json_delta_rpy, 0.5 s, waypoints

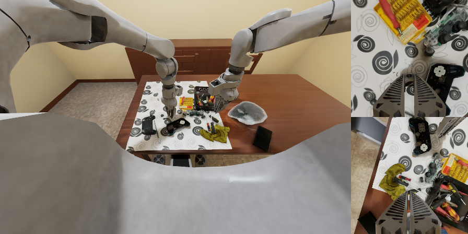R 167 -211 124, 0 0 -100, 94 34 0, 4. L 225 64 18, 0 0 -100, -71 -70 0, 28. Base. Head 0 51. Camera -238 25 560, 64 1 -77, 0 -100 -1

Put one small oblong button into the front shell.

{"right": {"position": {"x": -0.1, "y": 0.0, "z": 0.0}, "rotation": {"roll": 0.0, "pitch": 0.0, "yaw": -0.1}}, "left": {"position": {"x": -1.3, "y": 0.5, "z": -2.9}, "rotation": {"roll": 0.0, "pitch": 0.1, "yaw": -0.2}}, "head": {"pan": 0.0, "tilt": -0.1}}
